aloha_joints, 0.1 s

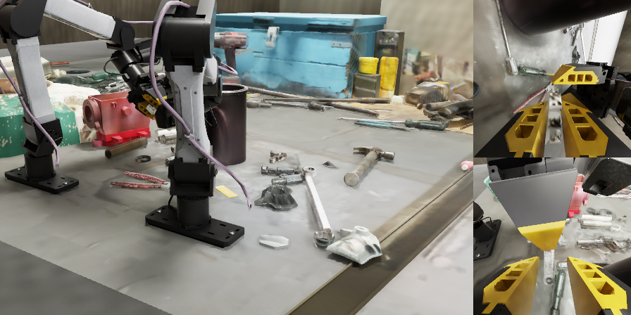R joints 28 73 34 0 -41 -27, 236 20 137, 21 86 -47, 97 -25 -2, 38. L joints -14 84 61 -58 46 -8, 238 51 156, -5 -72 -69, -13 -68 72, 16. Camera -676 -740 438, 81 49 -32, 52 -85 1
[-0.239, 1.465, 1.073, -1.014, 0.808, -0.148, 0.17, 0.487, 1.275, 0.586, 0.007, -0.709, -0.467, 0.40]

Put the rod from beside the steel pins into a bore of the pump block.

[-0.135, 1.442, 1.200, -1.200, 0.769, -0.099, 0.00, 0.361, 1.136, 0.625, -0.254, -0.750, -0.532, 0.42]
